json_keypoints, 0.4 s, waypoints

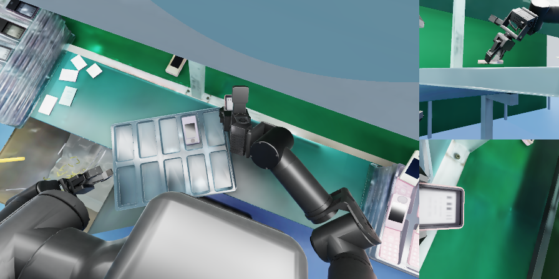R 457 50 62, 59 26 -76, 37 -93 -2, 52. L 98 392 19, 78 -63 0, 0 0 -100, 84. Camera 162 23 850, 20 8 -98, 36 -93 0
{"right": {"points": [386.1, 18.9, 153.7, 443.7, 83.2, 62.8, 470.8, 16.0, 61.3]}, "left": {"points": [4.6, 467.4, 18.6, 98.2, 392.3, -33.6, 98.2, 392.3, 70.8]}}

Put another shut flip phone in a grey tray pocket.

{"right": {"points": [314.7, 50.9, 156.3, 372.7, 104.4, 64.5, 389.1, 77.0, 64.4]}, "left": {"points": [4.8, 466.7, 18.9, 99.0, 392.4, -34.0, 99.0, 392.1, 71.1]}}
